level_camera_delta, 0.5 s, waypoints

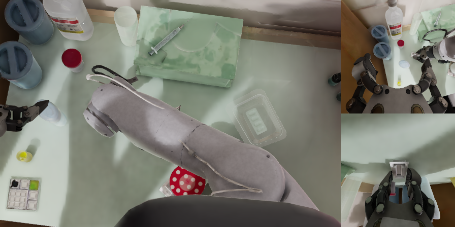R -165 1022 212, -23 96 19, -64 0 -76, 36. L -301 805 207, 29 58 76, 93 3 -38, 121. Camera 1040, 0 98 19, 100 0 0

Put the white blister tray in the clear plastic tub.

R499467499499500501494
